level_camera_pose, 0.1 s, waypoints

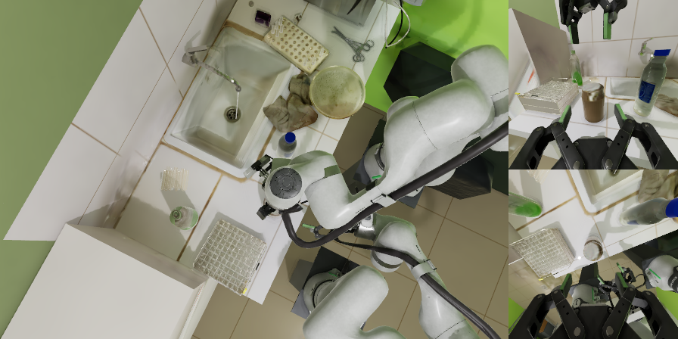R 73 1276 129, 1 100 -1, 75 0 66, 91. L 162 1401 110, -97 5 23, 23 1 97, 91. Camera 1526, 0 99 17, 100 0 0
R518819282501600499575500566091 L541850278403505523523501597091

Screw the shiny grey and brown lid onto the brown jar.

R518819282501600499576500565091 L541850278403505524524500597091
